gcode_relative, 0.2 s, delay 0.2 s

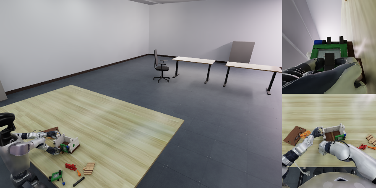R 287 -39 54, 65 -75 11, 10 -6 -99, 14, tips -6 82 131, -3 110 131, -11 81 87, -26 81 86, -39 85 77. L 348 76 111, 23 -86 -45, 97 24 4, 34, tips 1 75 134, 0 123 135, 12 82 88, 27 82 88, 40 85 79. Camera -206 -1270 1109, 76 50 -41, 55 -84 0

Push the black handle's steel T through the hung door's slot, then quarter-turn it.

T1 G91 G1 X-0.2 Y-0.5 Z1.1 A-0.3 B4.0 C2.6 S0.0
T2 G91 G1 X0.0 Y-0.5 Z0.0 A0.0 B0.0 C0.0 S0.0
